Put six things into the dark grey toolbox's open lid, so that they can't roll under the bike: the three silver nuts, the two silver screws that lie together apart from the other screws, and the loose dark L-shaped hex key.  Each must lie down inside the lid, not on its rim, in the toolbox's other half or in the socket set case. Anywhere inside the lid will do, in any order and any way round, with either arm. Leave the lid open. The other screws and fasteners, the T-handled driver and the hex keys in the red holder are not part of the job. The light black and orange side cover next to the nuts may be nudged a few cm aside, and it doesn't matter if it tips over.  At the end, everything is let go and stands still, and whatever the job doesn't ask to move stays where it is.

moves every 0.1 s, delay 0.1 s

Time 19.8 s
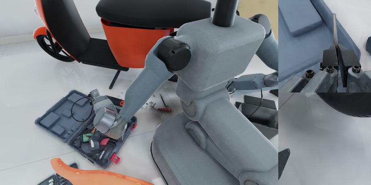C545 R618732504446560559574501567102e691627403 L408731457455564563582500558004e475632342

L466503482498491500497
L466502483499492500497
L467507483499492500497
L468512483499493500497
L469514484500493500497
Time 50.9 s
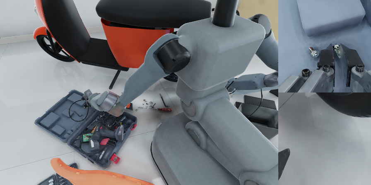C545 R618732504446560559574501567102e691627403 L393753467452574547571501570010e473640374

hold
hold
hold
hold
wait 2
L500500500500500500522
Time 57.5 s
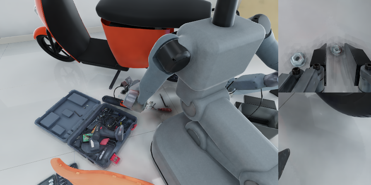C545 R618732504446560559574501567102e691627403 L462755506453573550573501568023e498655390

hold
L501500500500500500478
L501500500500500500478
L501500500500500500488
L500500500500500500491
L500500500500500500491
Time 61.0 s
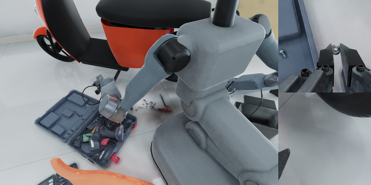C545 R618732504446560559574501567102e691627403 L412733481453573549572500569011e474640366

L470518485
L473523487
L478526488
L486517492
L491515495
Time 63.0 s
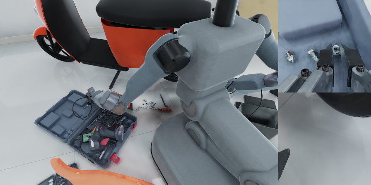C545 R618732504446560559574501567102e691627403 L397753473452574547571502570011e475642377

hold
hold
L500500501500500500522
L500500500500500500522
L500500500500500500517
L500500500500500500505
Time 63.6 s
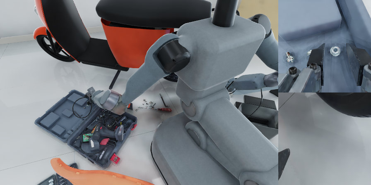C545 R618732504446560559574501567102e691627403 L397753473452574547572502570031e474642376

hold
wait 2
L507479502
L513458505
L525450513502499500500
L536454518
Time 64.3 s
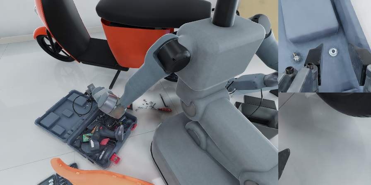C545 R618732504446560559574501567102e691627403 L400741474450574545569503572031e474641370

L542470518501500499500
L536480515501499500500
L536487513501499500500e515512496
L537492512501499500500e518514499
L537495512501498500500
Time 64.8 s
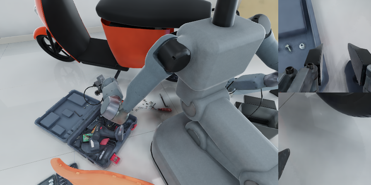C545 R618732504446560559574501567102e691627403 L419731481449573545568502573031e478643364

L536497511501498500500
L537497512501498499500
L537499511
L537499512500499500500
L535503512500498500500
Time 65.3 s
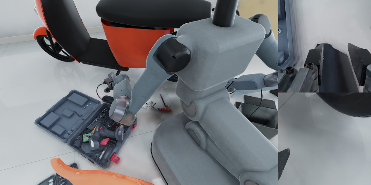C545 R618732504446560559574501567102e691627403 L436729486447573544565502576031e486649367

L536506513
L532513512500499500500
L528518512500498500500
L523527509
L516530508
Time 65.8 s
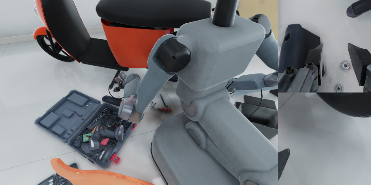C545 R618732504446560559574501567102e691627403 L453738493446573543563501578031e495654374

L507521502
L503519502
L501520504
L504521502
L502514500
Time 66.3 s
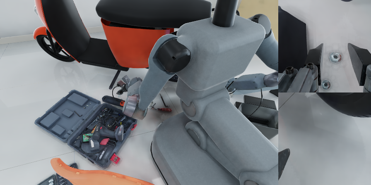C545 R618732504446560559574501567102e691627403 L455747495446573543563501578031e499656379

L499511500
L499511502
L500511500
L500509500
L499508500
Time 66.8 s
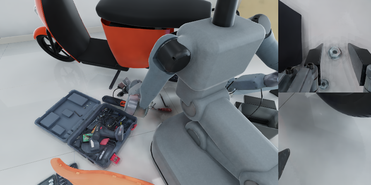C545 R618732504446560559574501567102e691627403 L456752495446573542563501578031e500656382

L499507501
L500508501
L500506501
L500503500
Le495498501
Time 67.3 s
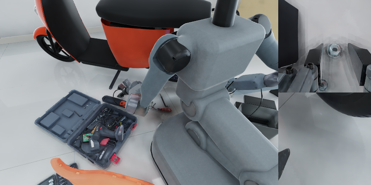C545 R618732504446560559574501567102e691627403 L455755496446573542563501578031e501657384

Le495498501
L498500500
hold
hold
hold
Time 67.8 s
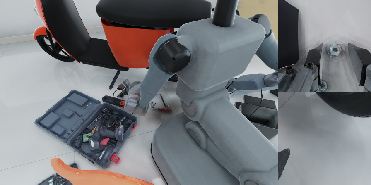C545 R618732504446560559574501567102e691627403 L455755496446573542563502578031e500656384

hold
L500500499500500501469
L499500499500500501469
L500501499500500500480
L500500499500500500486
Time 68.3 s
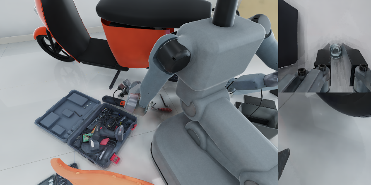C545 R618732504446560559574501567102e691627403 L455755496446573542563502578015e499656383

L500500499500500500486
L500500499500500500486
L501478500
L501456500
L501464505
L503486506
L502501499
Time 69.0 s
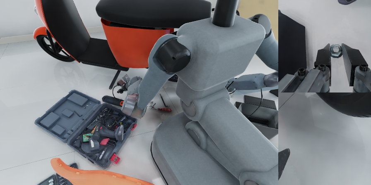C545 R618732504446560559574501567102e691627403 L455744496446572543563502578015e496655379

L501501499
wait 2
L497486498
L493472495
L484466494
L481469491
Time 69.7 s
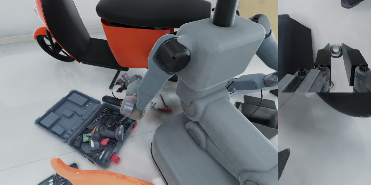C545 R618732504446560559574501567102e691627403 L452736493446573542563502578015e494654375

L475478486
L472485484
L470489482500501500490
L470494482500502500490
L468497482
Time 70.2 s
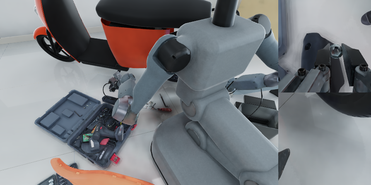C545 R618732504446560559574501567102e691627403 L438729485447573543564501577015e486649366

L469501480500502500490e491491483
L469502479e491491483
L467503477499501500490
L468502480499502500490
L467503480
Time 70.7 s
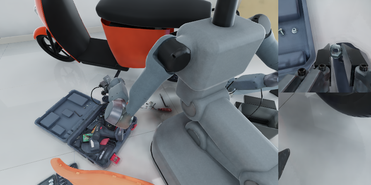C545 R618732504446560559574501567102e691627403 L422730475449573545567501574015e479643358

L468505479500502500490
L468505478
L468510478499501500490
L470515481499502500490
L470517481
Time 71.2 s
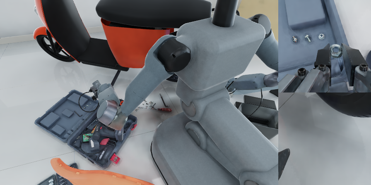C545 R618732504446560559574501567102e691627403 L409735466452574547570500571015e475638355

L474522484e501503507
L481525488500501501490
L486524491
L487519492
L492511497
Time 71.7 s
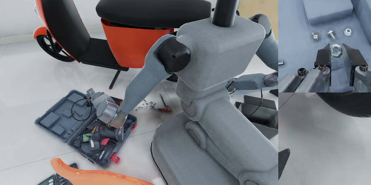C545 R618732504446560559574501567102e691627403 L399745460452573548571501570015e474639358

L495509498
L496509500
L497510500
L498508500
L497506500
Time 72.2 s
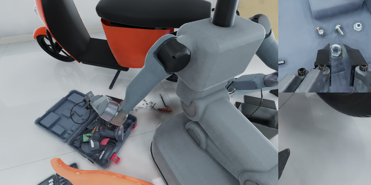C545 R618732504446560559574501567102e691627403 L398751459452574547571501570015e475641362

L497506500
L497506501
L498506500
L499503501
hold
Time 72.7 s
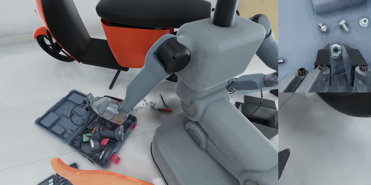C545 R618732504446560559574501567102e691627403 L397754458452574547571502570015e476642364

L499499503
L499499502
hold
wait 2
L500500501500500500514
L500500500500500500512
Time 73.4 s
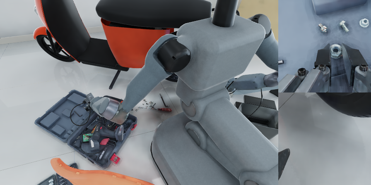C545 R618732504446560559574501567102e691627403 L397753459451573548571501570016e476642364

L500500500500500499510
hold
hold
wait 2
L506478502
L512457505500499500500
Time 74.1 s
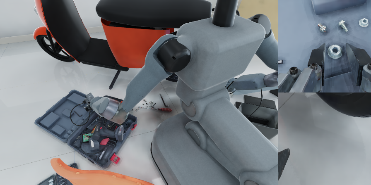C545 R618732504446560559574501567102e691627403 L398751458452575546570502571026e476641362

L525450515501495501500
L538456520501492500500
L544471523502492499500
L539481520502491500500e524519503
L537488516502491500500e526521508
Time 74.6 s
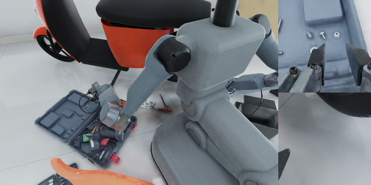C545 R618732504446560559574501567102e691627403 L411733464444573538558503581026e480643356

L537492516502491499500
L535494515501489500500
L536495517501489500500
L537496519501490500500
L536496517501490500500
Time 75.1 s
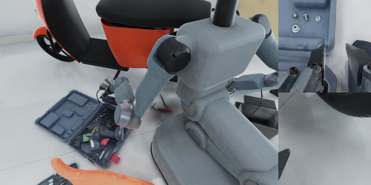C545 R618732504446560559574501567102e691627403 L428730470437573526541503591026e493652365

L536497517501490499500
L535498516501490500500
L535499516501490500500
L536502515500491499500
L533506515500491500500
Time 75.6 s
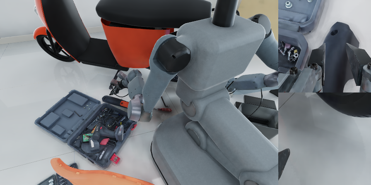C545 R618732504446560559574501567102e691627403 L448729478433573513521502598026e508659379

L532510515500492500500
L530519513500494500500
L525524511500495500500
L518529507e501497520
L512529506e494496517
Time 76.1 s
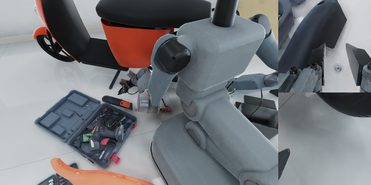C545 R618732504446560559574501567102e691627403 L460739483432573508512500599026e516660390

L504526504
L504524502
L504520502
L502516501e492496510
L501512501e489496508
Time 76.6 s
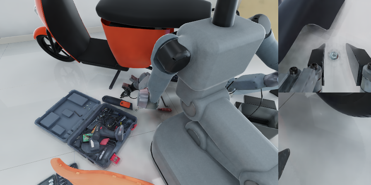C545 R618732504446560559574501567102e691627403 L462750485432573507511501599026e515658397

L498508501
L500508501
L501508501
L501507501e492496507
L501507501e490496507
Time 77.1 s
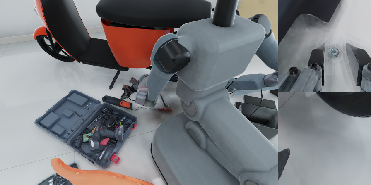C545 R618732504446560559574501567102e691627403 L462754485432573507511501599026e513657399

L498504501
L500503501
hold
L502500502
L502500502
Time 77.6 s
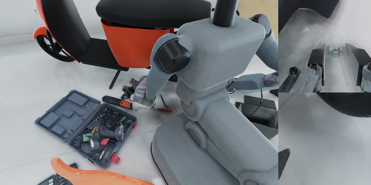C545 R618732504446560559574501567102e691627403 L461755485431572507512502599026e511656401

L502500501
hold
hold
L501500500500500500474
L500500500500500500474
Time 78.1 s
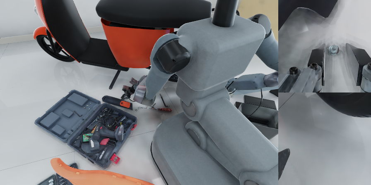C545 R618732504446560559574501567102e691627403 L461755485431572507512502599016e511656401

L500500500500500500485
L500500500500500500491
L500500500500500500491
L500500500500500500491
L500478500
L500456500
L500466505
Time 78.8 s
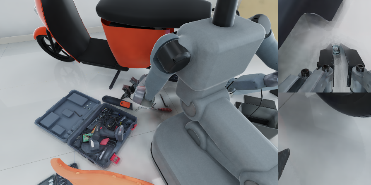C545 R618732504446560559574501567102e691627403 L461746485431572507512502599010e509657398

L502488506
L501501498
L500501497
L500501498
hold
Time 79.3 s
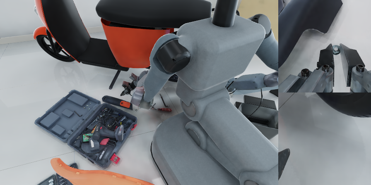C545 R618732504446560559574501567102e691627403 L462744485432573508512501599010e506657395

hold
L495486498
L491472496
L483467498
L480471497
L473480493501503500491
L469487491501506500491
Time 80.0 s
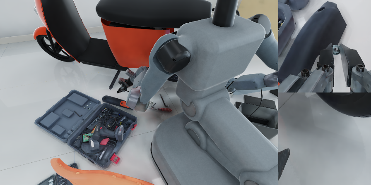C545 R618732504446560559574501567102e691627403 L453732482432573509514502599010e499655388

L466490489500507500491
L467494489500509500491
L467497490501511500491
L467500488500512500491e481490469
L466501488500513500491e481488470
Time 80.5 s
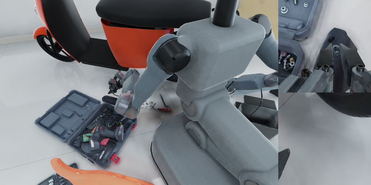C545 R618732504446560559574501567102e691627403 L435730477435573521533502595010e487650375

L466502488500513499491
L465501487500512500491
L466503489500512500491
L468509487499512500491
L465511485499512500491
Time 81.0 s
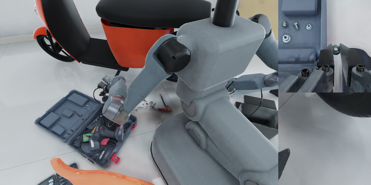C545 R618732504446560559574501567102e691627403 L419732473443573537554501584010e476642364

L469518486499512500491
L470523486499510501491
L474525488499509500491
L482515492499505500491
L486514494499502501491
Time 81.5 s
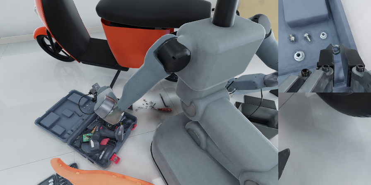C545 R618732504446560559574501567102e691627403 L406741467450574545568502573010e471637362

L492517500
L492519497500501500491
L493514498
L493511498500501500491
L496509500
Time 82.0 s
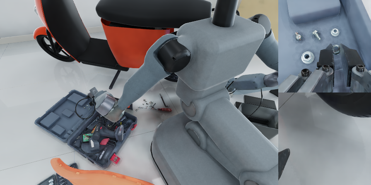C545 R618732504446560559574501567102e691627403 L403749467452574547571501571010e471638365

L495507499e505505505
L497506501
L498504500
L497504500
L497504502
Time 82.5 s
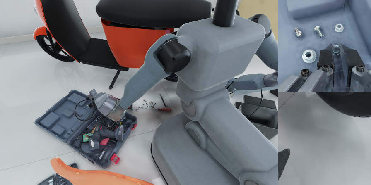C545 R618732504446560559574501567102e691627403 L402752466452574547571501571010e473640367

L498504502
L498502501
L499500502
L500499502
L500499502
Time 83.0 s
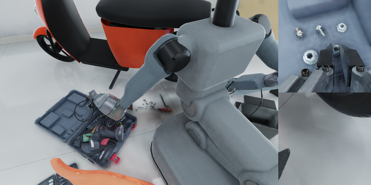C545 R618732504446560559574501567102e691627403 L401753466452574547571501571010e473640369

L500499502
L500499502
L500500501500501500521
L500500501500501500521
L499500499500500500517
L499500500500500500505
hold
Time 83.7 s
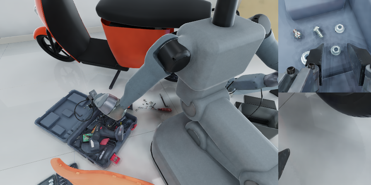C545 R618732504446560559574501567102e691627403 L402753467452574547571501570030e473639367

hold
hold
L505478496
L509457493
L513447490
L521449489
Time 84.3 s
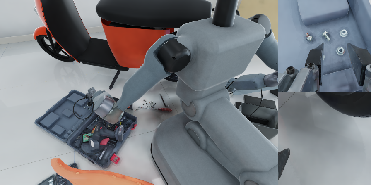C545 R618732504446560559574501567102e691627403 L403740463451574546570502571030e470634358

L522458485
L521463485e497479467
L514481491e501490481
L507494499
L502500500
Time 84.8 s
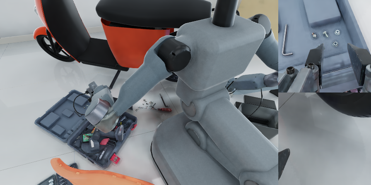C545 R618732504446560559574501567102e691627403 L409726457452574548571501570030e467625345

hold
hold
hold
hold
hold
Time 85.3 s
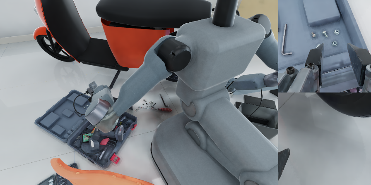C545 R618732504446560559574501567102e691627403 L409726457452574548571501570030e467625344

hold
hold
hold
hold
hold
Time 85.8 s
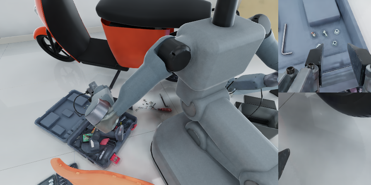C545 R618732504446560559574501567102e691627403 L409726457452574548571501570030e467625344

hold
hold
hold
hold
hold
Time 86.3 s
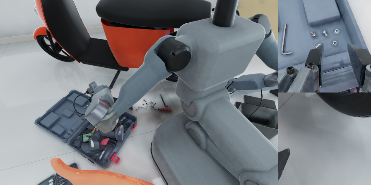C545 R618732504446560559574501567102e691627403 L409726457452574548571501570030e467625344

done
